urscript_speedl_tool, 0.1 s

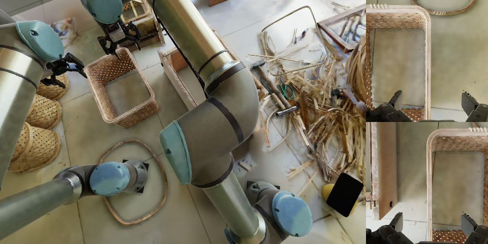R -268 485 456, 0 100 0, -87 0 -49, 87. L -479 486 335, 0 100 0, -87 0 -49, 87. Camera 759, -8 95 30, 100 9 0

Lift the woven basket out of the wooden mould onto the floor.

halt
